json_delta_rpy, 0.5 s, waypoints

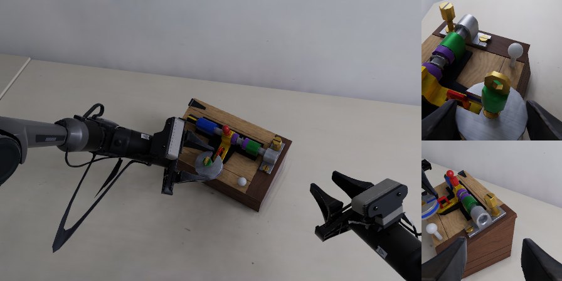R 334 -215 175, 74 63 -24, 65 -76 0, 46. L 376 24 108, 17 -89 -43, -95 -4 -30, 60. Camera 9 -63 697, 59 12 -80, 20 -98 0

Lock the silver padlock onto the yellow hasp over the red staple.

{"right": {"position": {"x": 0.0, "y": -0.1, "z": -0.1}, "grip": 0.44}, "left": {"position": {"x": 2.8, "y": -7.5, "z": 18.1}, "rotation": {"roll": -3.6, "pitch": -0.2, "yaw": 0.2}, "grip": 0.19}}
